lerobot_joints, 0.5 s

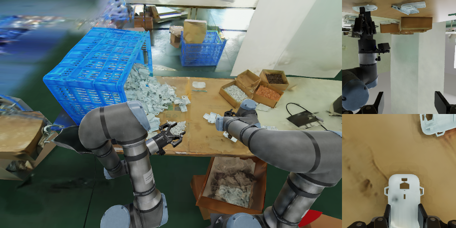R joints -87 -112 -112 -47 90 -51, 548 -355 26, -1 0 -100, 80 -60 -1, 38. L joints -70 -126 -144 91 20 180, 451 4 224, 64 -77 0, 77 64 0, 71. Camera -61 47 982, 63 1 -78, 5 -100 2
{"right_j1.pos": -87.0, "right_j2.pos": -112.1, "right_j3.pos": -111.6, "right_j4.pos": -46.8, "right_j5.pos": 90.0, "right_j6.pos": -50.5, "right_grip.pos": 44, "left_j1.pos": -69.9, "left_j2.pos": -126.3, "left_j3.pos": -144.1, "left_j4.pos": 90.7, "left_j5.pos": 19.9, "left_j6.pos": 179.6, "left_grip.pos": 80}

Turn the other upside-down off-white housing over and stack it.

{"right_j1.pos": -84.3, "right_j2.pos": -102.9, "right_j3.pos": -104.0, "right_j4.pos": -63.5, "right_j5.pos": 90.0, "right_j6.pos": -1.5, "right_grip.pos": 0, "left_j1.pos": -77.2, "left_j2.pos": -127.2, "left_j3.pos": -142.2, "left_j4.pos": 89.6, "left_j5.pos": 27.2, "left_j6.pos": 179.8, "left_grip.pos": 80}
